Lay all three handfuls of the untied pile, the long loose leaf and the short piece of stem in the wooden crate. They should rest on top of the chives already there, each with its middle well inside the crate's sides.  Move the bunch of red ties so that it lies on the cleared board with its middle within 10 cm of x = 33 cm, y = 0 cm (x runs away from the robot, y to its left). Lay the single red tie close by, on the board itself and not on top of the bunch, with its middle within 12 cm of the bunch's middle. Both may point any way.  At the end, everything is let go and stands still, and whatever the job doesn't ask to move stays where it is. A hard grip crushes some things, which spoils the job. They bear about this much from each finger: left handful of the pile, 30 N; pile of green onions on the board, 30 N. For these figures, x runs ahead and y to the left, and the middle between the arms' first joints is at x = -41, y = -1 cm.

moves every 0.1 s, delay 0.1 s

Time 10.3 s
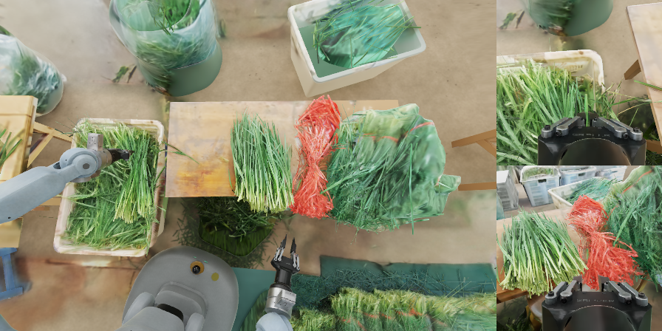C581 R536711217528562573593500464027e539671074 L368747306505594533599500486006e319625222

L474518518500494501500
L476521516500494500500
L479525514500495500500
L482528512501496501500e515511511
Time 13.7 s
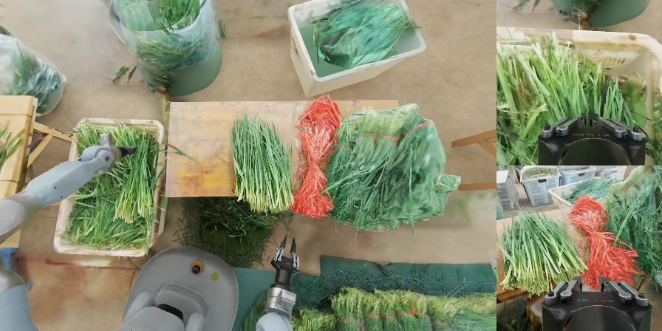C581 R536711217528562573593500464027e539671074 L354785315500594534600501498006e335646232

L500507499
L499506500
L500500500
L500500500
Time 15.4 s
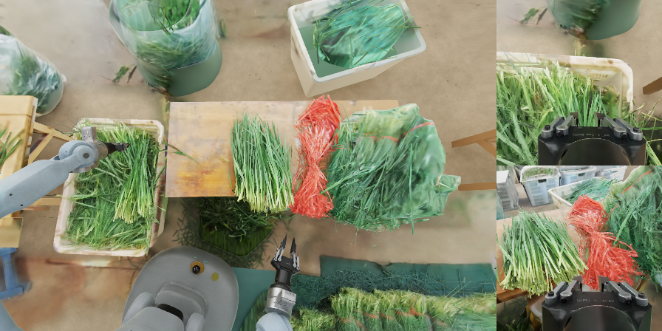C581 R536711217528562573593500464027e539671074 L359750312501594535600500499026e322626223

L520452487
L517459489
L515466491
L508482494
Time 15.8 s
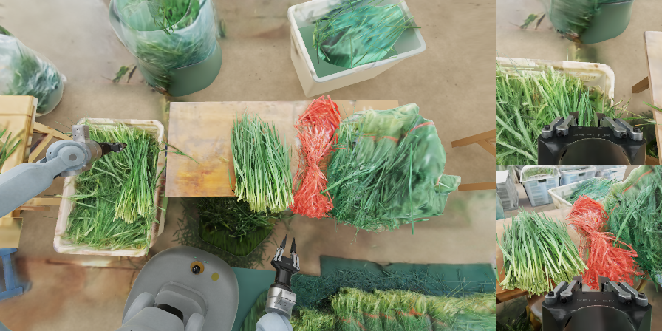C581 R536711217528562573593500464027e539671074 L366734307501594534600499499026e318619219

L504493498
L499500498
L498501498
L498501499
hold
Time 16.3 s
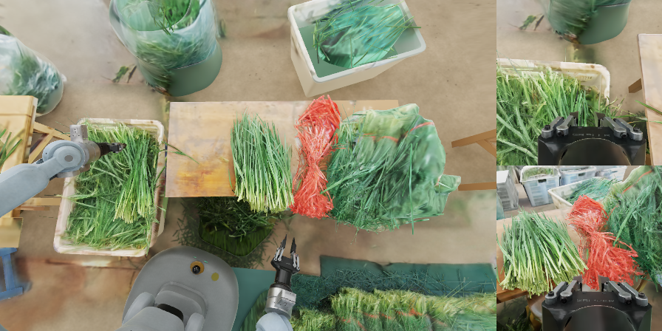C581 R536711217528562573593500464027e539671074 L367732307501594535600499499026e318618218

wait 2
L501499503e503500502
L507497510503498501500e506502506
L517495519507496501500e511505510
L528493526509494500500e516509514
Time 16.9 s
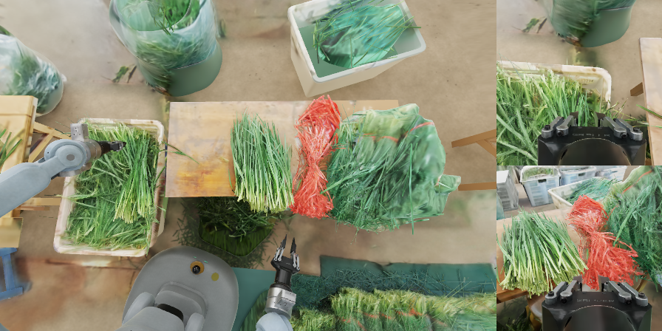C581 R536711217528562573593500464027e539671074 L369731311499592539600500502026e320619220

L535492529510492499500e520513517
L541492528511490498500e523517519
L546495523511488496500e525521520
L550500515509486494500e528526520
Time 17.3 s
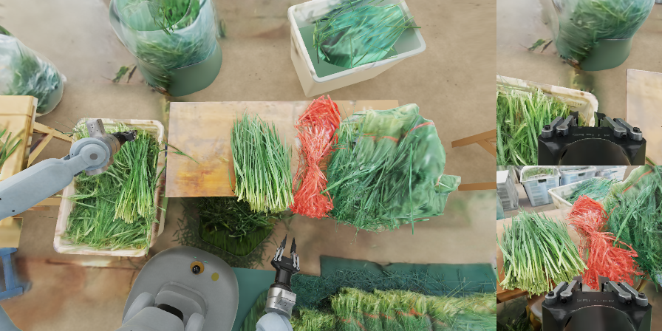C581 R536711217528562573593500464027e539671074 L384727323493584553598497517026e329626227

L550506506507483492500e529531519
L550512496504481491500e530534517
L547519484500480490500e529537514
L544524475497479489500e528538510
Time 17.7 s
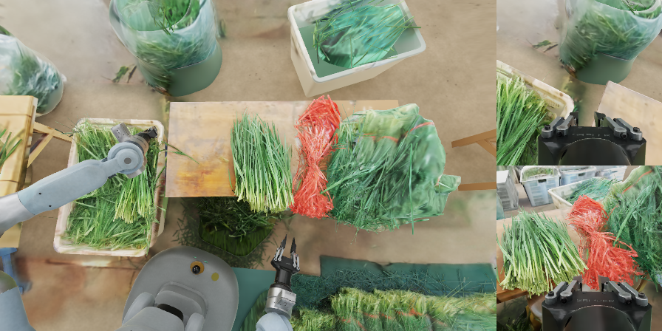C581 R536711217528562573593500464027e539671074 L403731323487582556589484543026e341638234

L540527468495479489500e525538507
L536528464493480489500e523536504
L531527463491482490500e519532501
L525524465491485492500e516527500
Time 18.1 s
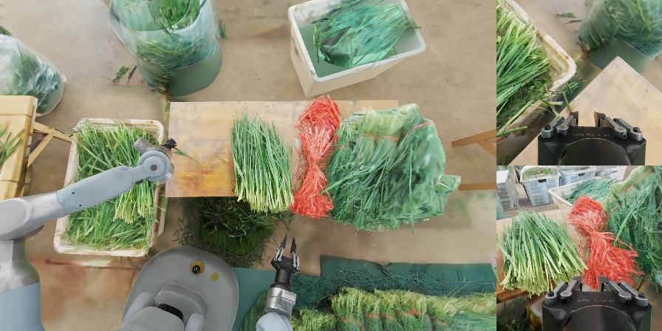C581 R536711217528562573593500464027e539671074 L417742308485588544569478569026e350651236

L520518473493489494500e512520499
L512511483496493496500e507512499
L505504493499497498500e503505500
L502501498
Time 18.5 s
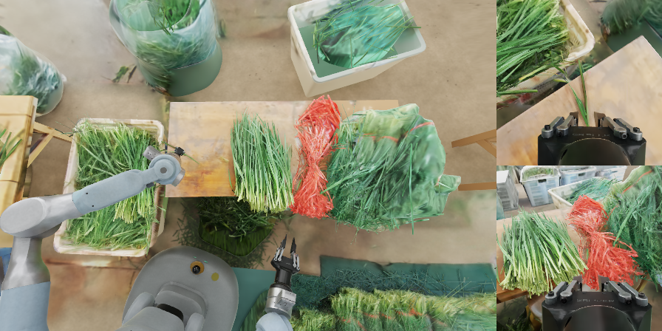C581 R536711217528562573593500464027e539671074 L422747301485592537560479577026e354658236

hold
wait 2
L495504505499497500500
L489507511499495500500
L485508515500494500500
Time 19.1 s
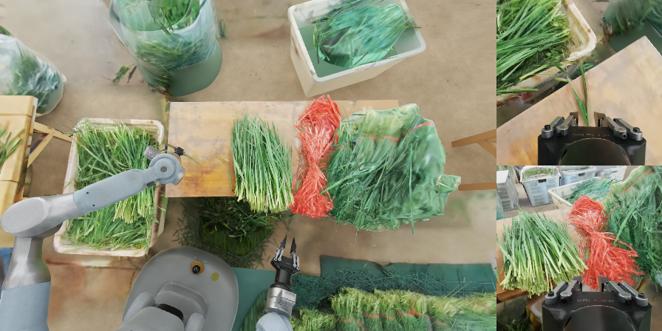C581 R536711217528562573593500464027e539671074 L420748303484592536558479579026e354659236

L485508515500494500500e501516497
L487509513500494500500e503518496
L490512510499495499500
L493510508
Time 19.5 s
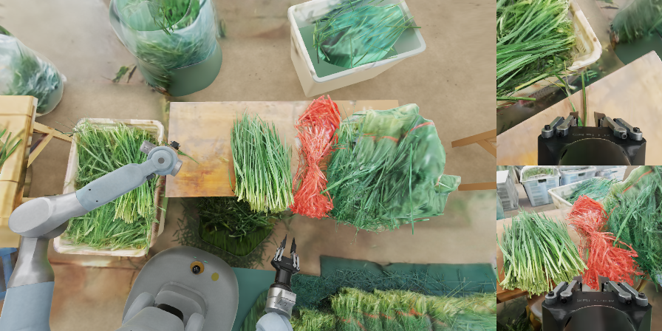C581 R536711217528562573593500464027e539671074 L415751308481592534551479583026e354663235

L495508506
L499507503
L500507502e504511497
L500506501500499500494e504511497
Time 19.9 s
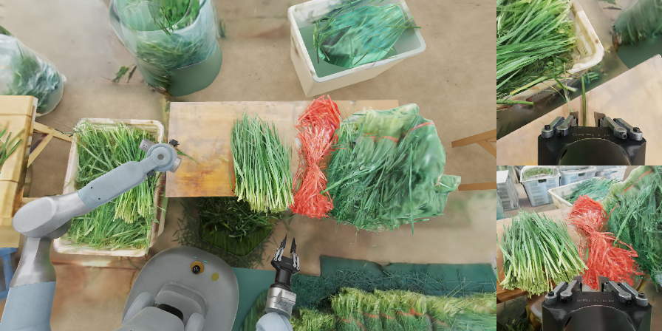C581 R536711217528562573593500464026e539671074 L413754311481592535551479583026e355665234

L500506499499499500494
L501503500500500500489
L500503499500500500489
L500503499500500500489
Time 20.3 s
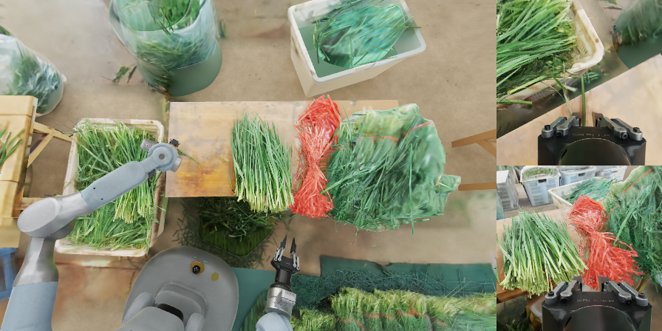C581 R536711217528562573593500464026e539671074 L413755311481592534550479584015e356667234

L500503499500500500492
L500503499500500500493
L500502499499500500495
L500502499499500500495
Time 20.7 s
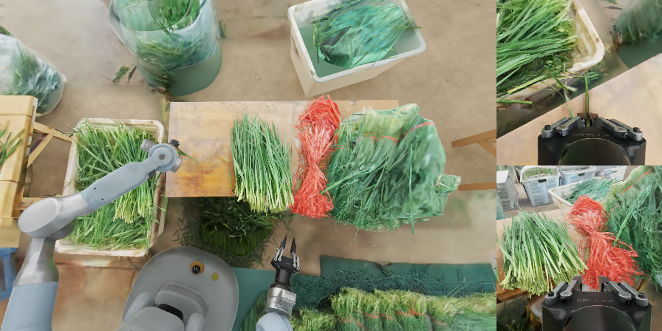C581 R536711217528562573593500464026e539671074 L413756311481592534550479584005e356667234

L500502499500500500495
L501492501500500500495
L502483503500500500504
L503471508
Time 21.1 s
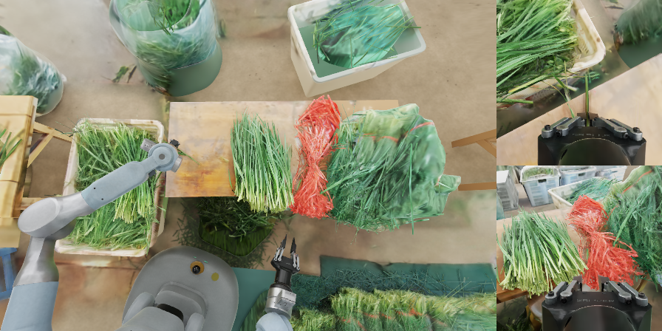C581 R536711217528562573593500464026e539671074 L414754310481592534550480584005e356667234

L503465509
L503467508
L503472507
L502485504
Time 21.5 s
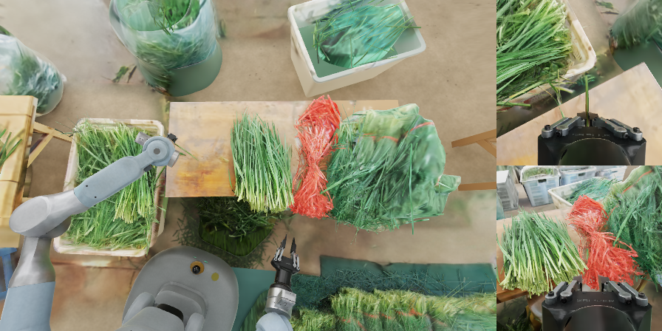C581 R536711217528562573593500464026e539671074 L415741313481592534550480584005e356661236

L501494503
hold
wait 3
L488500501499506501500
L476501502499511502500
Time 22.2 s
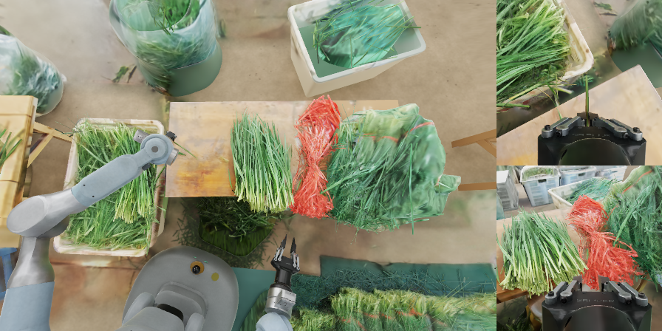C581 R536711217528562573593500464026e539671074 L414740314481592534552480583005e355660236

L466503503499512503500
L467505501498514503500
L467505501498514503500
L465505502499514503500
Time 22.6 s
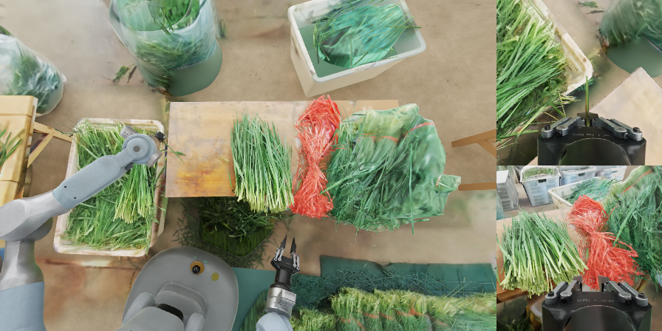C581 R536711217528562573593500464026e539671074 L400741316485592535569484570005e342658233

L467505501499514503500
L466505501498514503500
L466505501498514503500
L465505502499513503500
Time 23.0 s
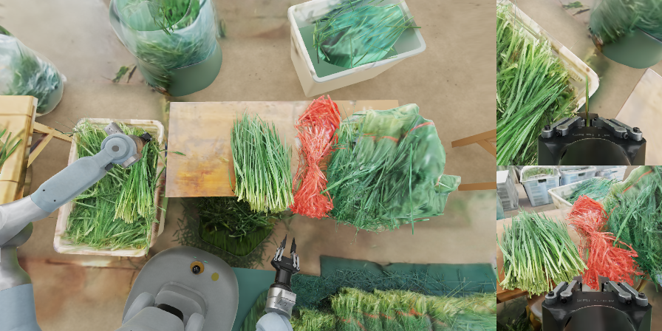C581 R536711217528562573593500464026e539671074 L387742316490593536583488554005e330657228

L465505501499514503500
L465505501499514503500
L465505502499513503500
L466505502498513503500
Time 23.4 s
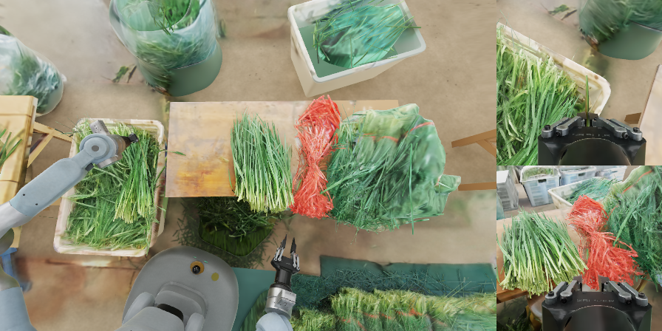C581 R536711217528562573593500464026e539671074 L373744317494593537593492536005e321654223

L465504502498514503500
L463503503499513503500
L464507503499512503500
L465511502499512503500
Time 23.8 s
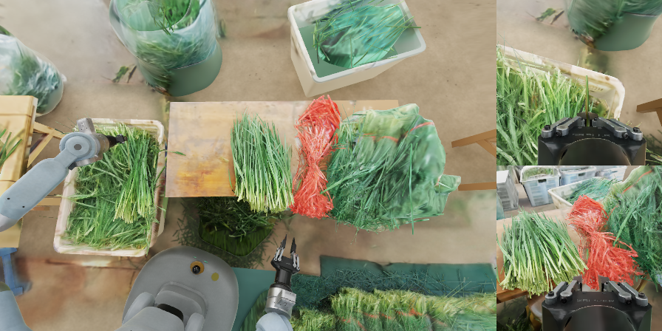C581 R536711217528562573593500464026e539671074 L360746319498593536599496516005e315652219

L469518501498511503500
L472525500498509503500e499494500
L481531500499506502500e504495504
L484532500499503502500
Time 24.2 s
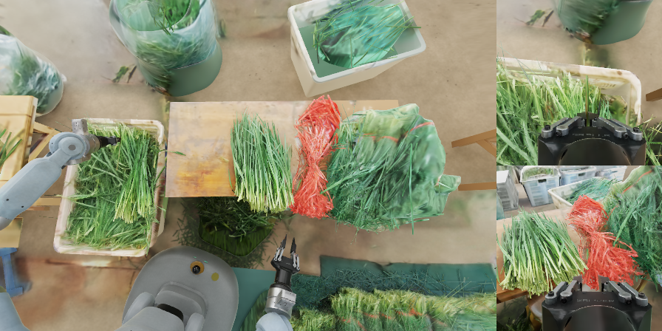C581 R536711217528562573593500464026e539671074 L350755319500594534600499502005e313652218

L492533500
L495535499
L497536498
L497536499e515505510
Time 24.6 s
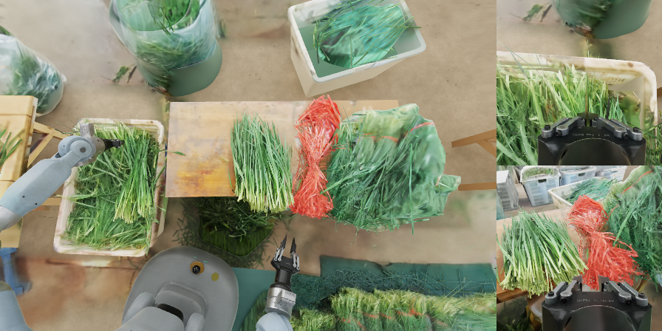C581 R536711217528562573593500464026e539671074 L349768319501594534600499500005e317655220

L496534499e515504511
L494530500
L495525500
L496524499
